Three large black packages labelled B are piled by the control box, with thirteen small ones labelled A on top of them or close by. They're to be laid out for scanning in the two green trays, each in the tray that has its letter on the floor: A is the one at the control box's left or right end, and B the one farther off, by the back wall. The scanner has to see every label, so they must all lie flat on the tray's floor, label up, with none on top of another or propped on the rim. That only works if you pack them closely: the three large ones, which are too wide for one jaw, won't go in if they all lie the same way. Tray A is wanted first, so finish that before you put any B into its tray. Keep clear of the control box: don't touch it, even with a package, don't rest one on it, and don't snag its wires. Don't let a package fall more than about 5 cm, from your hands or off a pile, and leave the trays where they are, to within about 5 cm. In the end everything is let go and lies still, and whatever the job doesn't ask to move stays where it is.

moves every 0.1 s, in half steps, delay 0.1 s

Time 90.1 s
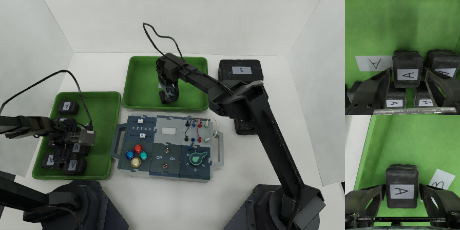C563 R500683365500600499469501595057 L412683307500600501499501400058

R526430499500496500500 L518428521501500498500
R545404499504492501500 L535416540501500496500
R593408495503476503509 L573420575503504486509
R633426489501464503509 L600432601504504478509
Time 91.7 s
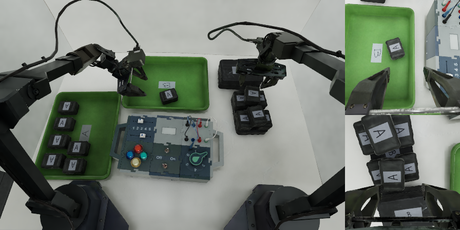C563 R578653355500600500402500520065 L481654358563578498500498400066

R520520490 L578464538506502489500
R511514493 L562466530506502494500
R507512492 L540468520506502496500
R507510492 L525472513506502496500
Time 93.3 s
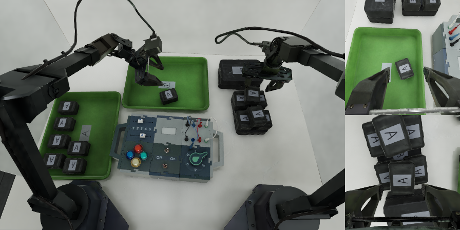C563 R582656353499600500402499520065 L495649364567574499499500400066

hold
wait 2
R502506501 L503512499498496512500
R500512500 L503526497494492523500
R501516498 L510546495492486542500
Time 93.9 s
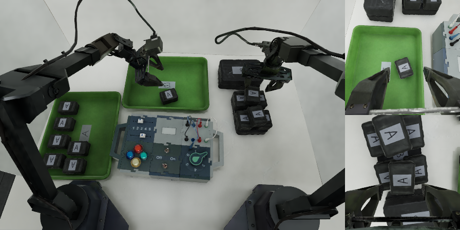C563 R582656353499600500402499520065 L495650364564577499501498400066

R499518496501500498500 L512562496489482555500
R501518496 L513572498491480562500
R501518498 L512584496491480562500
R501520498 L505580498493480561500
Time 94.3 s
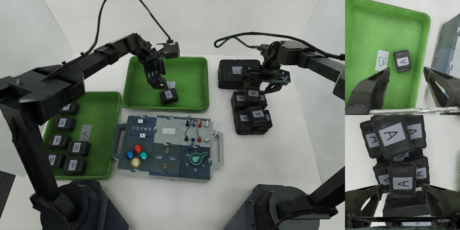C563 R582659353499600501402499519065 L498657364537593501516494401066

R501522498 L500574500497482558500
R501522498 L497572501498486548500
R501522498 L496572501499488538500
R500518500 L493574502498494523500
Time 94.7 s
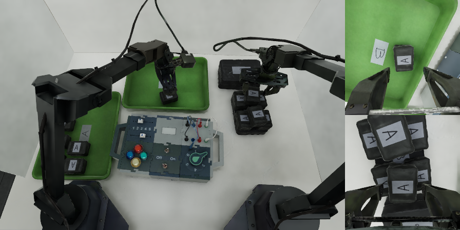C563 R582663353500600501402499519065 L500669363505600501530500405066

R500518500 L491576501498498512500
R502514501 L491570501
R500512500 L493562502
R502510501 L493552502
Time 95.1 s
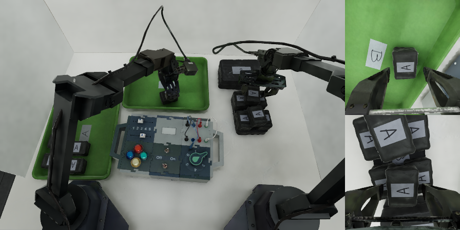C563 R582666353500600501402499519065 L500678363501600501531501405066

R502510501 L495544502
R502506501 L495530502
L492524504
L491520501
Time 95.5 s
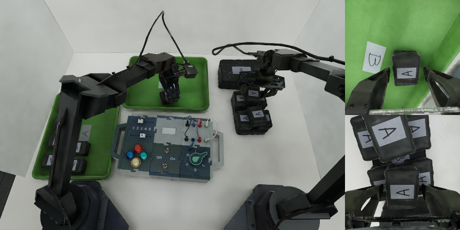C563 R582667353500600500402499519065 L500681364501600501531501405066

L492520499
L494518500
L494518500
L494514500
L496508501
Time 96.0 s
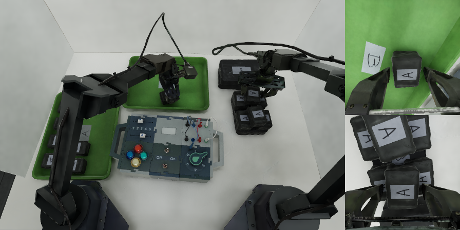C563 R582667353500600500402500520066 L500682364500600501531501405066

L496504501
L496504501
L496502501
hold
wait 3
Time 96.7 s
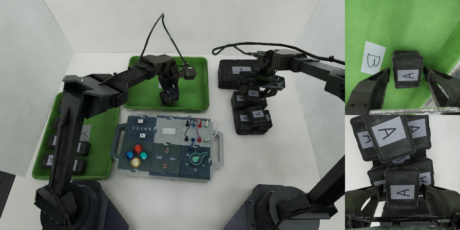C563 R582667353500600500402500520066 L499683364500600501531501405066

hold
R500500500500498500469 L501500498500500500469
R500500500498498499469 L501500498500500500469
R500500500500500500482 L500500500501500498482
R500500500500500500483 L500500500500500500484
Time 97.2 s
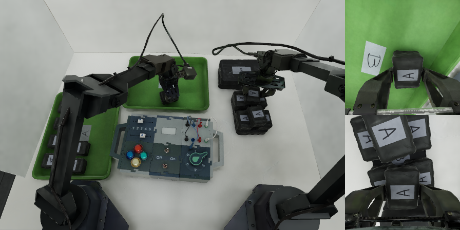C563 R582667353500600500402500520053 L499683364500600501531501405052

R501500503500500500483 L499500497500500500484
L501500498500502500484
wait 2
R499484502 L498482499
R499466502 L498466499
R483452507 L480434491
R468440514504504501490 L462402487
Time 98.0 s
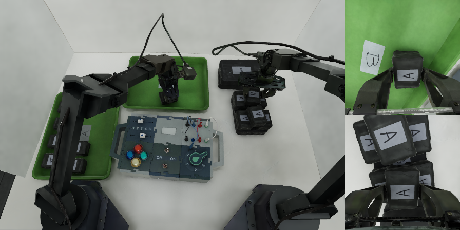C563 R582666352500600497402500520053 L498681362499600499531499405052

R429450522506516500490 L431386474503506497490
R394466524506526500490 L401390463503508497490
R367486528506536500490 L383402453503510497490
R355504526504544499490 L378410449503512497490
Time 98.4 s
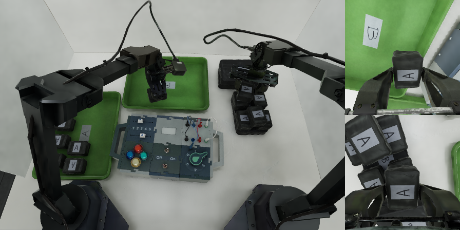C563 R571661354500600498406500534053 L485666357499600499527499404052

R352516524504552499490 L383434448503514499490
R352518524504556499490 L387454448503514499490
R356518524502556501490 L380480443501516498490
R360516523502554501490 L371494440501518498490
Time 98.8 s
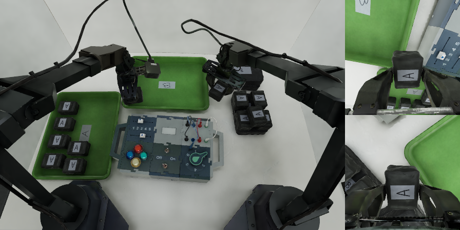C563 R546665358500600499424501565053 L464656347500600500518500402052

R369514522502550501490 L365506438501516498490
R374512520504546501490 L368510437501514498490
R381510518504540501490 L379518441500514500490
R388510516504534499490 L386524443500512500490
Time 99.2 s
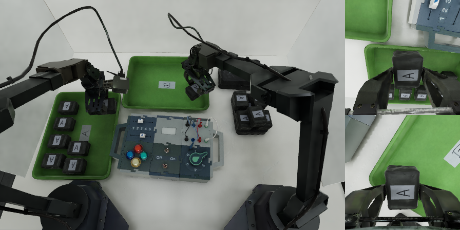C563 R523670362500600499453501588053 L437657336500600501505501400052

R398510513502526501490 L397530449500510500490
R406512514502520501490 L405536452498508499490
R419514512504514501490 L419546459
R429518509504508501490 L430552463
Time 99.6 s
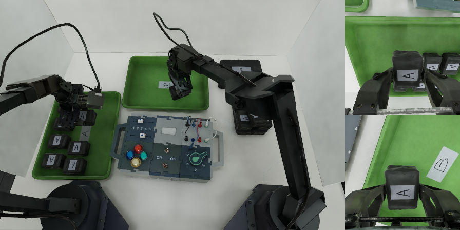C563 R510674364500600498466502594053 L421662328500600502499502400052

R445522506 L453564471
R456524504 L470572477
R469522504 L486572485
R478518503 L496568488
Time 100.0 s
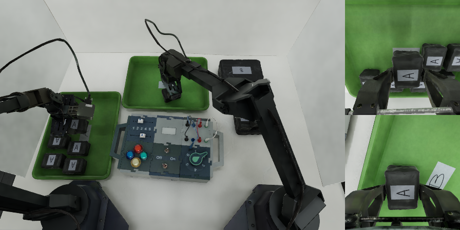C563 R503681365501600498469502595053 L412671325499600503499503400052

R484510503 L501560492
R484504503 L503552491
R485498501 L503542491
R487498500 L504534489
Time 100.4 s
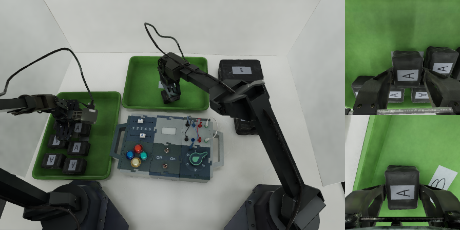C563 R502683365500600499469501595053 L412679325499600503499503400052

R488498498 L504524489
R489498496 L504516489
R489498496 L504512489
R488496498 L504512489
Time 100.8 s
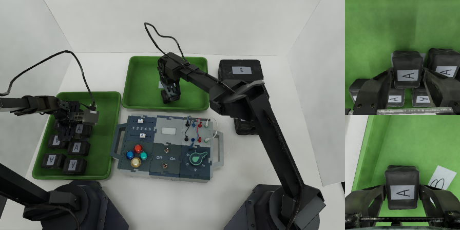C563 R502684366500600499469501595053 L412681325499600503499503400052

R489496496 L504512489
R489498496 L504512489
R489498496 L503508491
R491498497 L502506494
R491498497 L499504496
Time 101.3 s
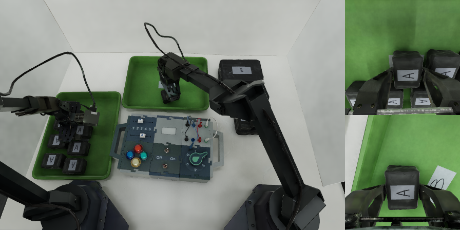C563 R502684366500600499469501595053 L412682324500600501499501400052

R491498497 L501502498
R491498497
R491498497
R491498497
R491498497
R491498495500500500514 L500500500500502500514
R491498497500500500505 L500498500500502500506
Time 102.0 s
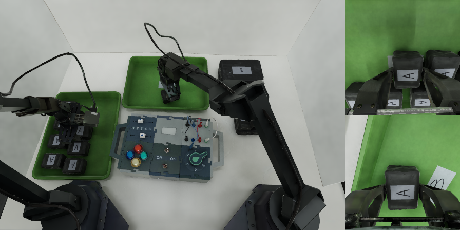C563 R502684366500600499469501595054 L412683324500600501499501400053

R491496497
R489488500
R493488502
R499492504
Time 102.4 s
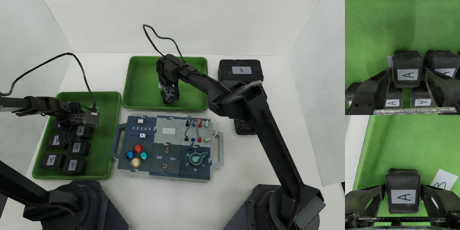C563 R501685365500600499469501595057 L412683324500600501499501400058

R501492504
R501474503 L499480502
R500456500 L499460502
R518430496502496501500 L521436514501500498500
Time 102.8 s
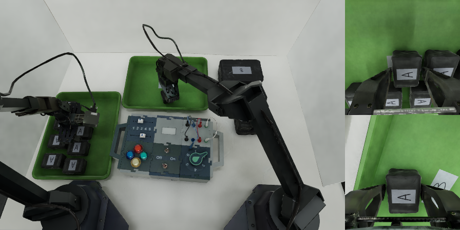C563 R501684365501600498469502595057 L413681323500600500498500400058

R533412490504494501500 L542422525501500496500
R573416473502476501509 L582424550503500486509
R611430463500462500509 L613432565504500478509
R638448457499448502505 L631440574504500470505
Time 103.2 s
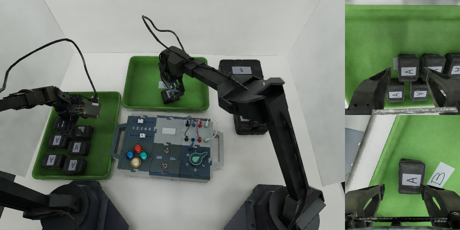C563 R508670359500600499455501589065 L424669328508600499499499400065

R651462456499440502500 L637446576504500463500
R650470447500432500500 L639450576502500458500
R646472441500426500500 L641458575501500456500
R644472440500422500500 L643460576499500453500
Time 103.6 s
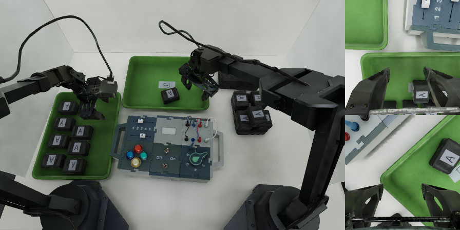C563 R530663353500600500425500566065 L444662339528596500499500400066

R644476440498422499500 L645460576501500454500
R646476441498426499500 L644462574501500456500
R646478439498428499500 L644462574502500458500
R643480438498440499500 L633464568502502465500
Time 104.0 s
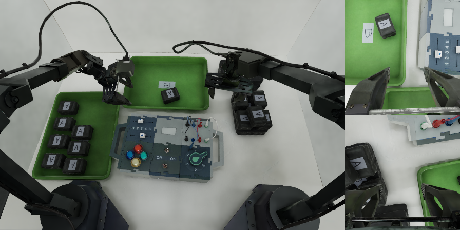C563 R556656342500600501401499514065 L471655352555584499500499400066

R638482438496448499500 L622466562502502469500
R617492446496466501500 L602468553502500477500
R597498453496482501500 L588472546501500485500
R563518465496494501500 L567476534501500492500
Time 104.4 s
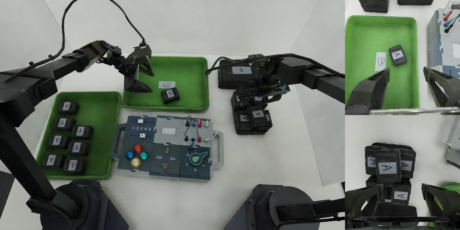C563 R577652334500600502401500488065 L488652361566575499499499400066

R535534474 L552478527
R517532483 L532482518
R508524488 L519486511
R507520487 L514488509
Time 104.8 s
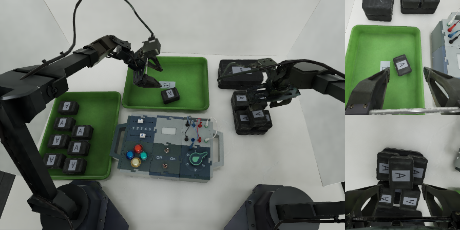C563 R580654332500600502401500487065 L493650364567575498499499400066

R507520487 L511488506
R507520487 L511488506
R508518488 L511488506
R505514491 L509490503
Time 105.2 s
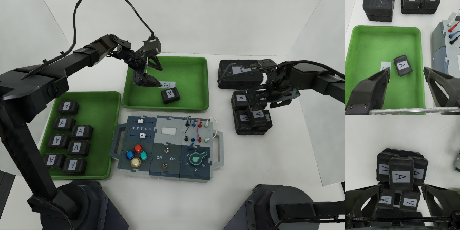C563 R581655332500600502401500487065 L494650364567575499499499400066

R502510494 L508492503
R501506498 L504494501
L502496501
hold
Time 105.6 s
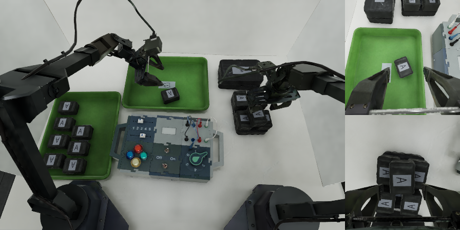C563 R581656331500600500401500488065 L495649364567574499499500400066

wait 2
R500506500 L503510499498496512500
R501512498 L505522498494492523500
R499516497 L513544498492486542500
R499518496 L517558500489482555500
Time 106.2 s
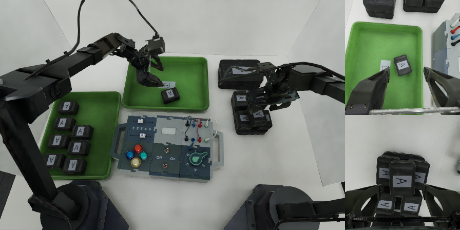C563 R581657331500600500401500488065 L495651364560580499504496400066

R499518496 L519568500491478562500
R501518498 L516570502495478564500
R501520498 L512566502498480561500
R501522498 L507560505499482557500
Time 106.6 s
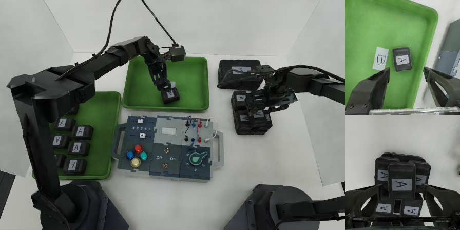C563 R581660330500600500401500488065 L499662364529596500523493403066

R501522498 L502556505501486547500
R501522498 L498554506502490537500
R500518500 L494558506501494522500
R500516500 L494558506502500511500
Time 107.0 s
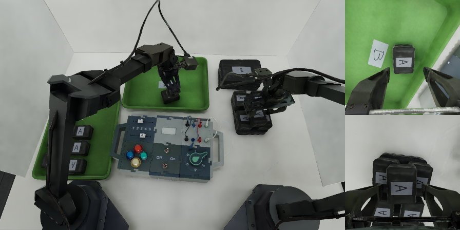C563 R581664330499600500401499488065 L501672364504600500533499406066

R502514501 L494552506
R502512501 L496544505
R502510501 L496534505
R502510501 L498526506
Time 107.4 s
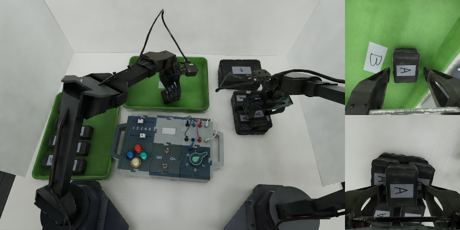C563 R581666331499600500401499488065 L501680364501600500533500406066

R502506501 L496518505
R501504498 L496508505
L496502505
L496502505
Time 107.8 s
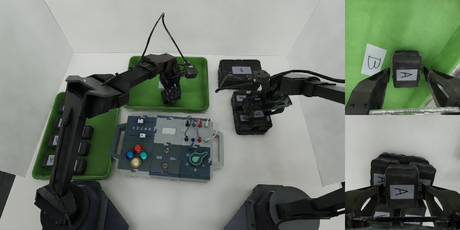C563 R581667331499600500401499488065 L501683365500600500533500406066

L496502505
L496502505
L497500503
hold
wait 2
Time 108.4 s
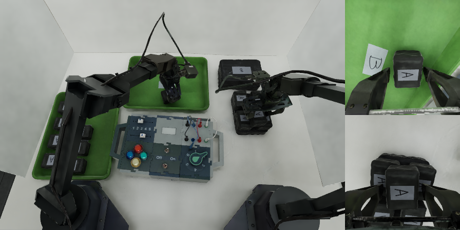C563 R581668331500600500401500487065 L500683365500600501533501406066

hold
R499498502500500500469 L500500500500498500469
R499498502500500500469 L500500500498498499469
R500500500500500500482 L500500500498500499482
R500500500500500500483 L498502499500500500484
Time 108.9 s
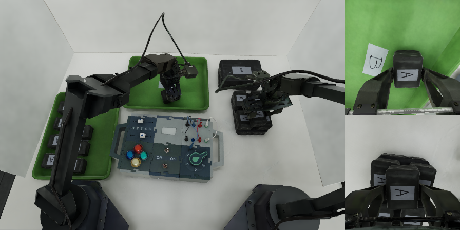C563 R581668331500600500401500488053 L500683365500600501534501406052

R500500500500500500483 L500502500500500500484
L498502499500500500484
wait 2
R500484500 L501484498
R500468500 L499468497
R484450509502502501490 L479442495
R469440521504506499490 L460420492
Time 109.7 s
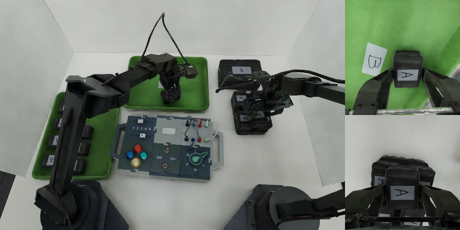C563 R581666330500600498401500488053 L500682364499600500533500406052

R430454541506520500490 L418418486503506497490
R397474553506530500490 L383430478503510497490
R371498561504546499490 L356446471503512497490
R359514563503558499490 L349456466503514497490
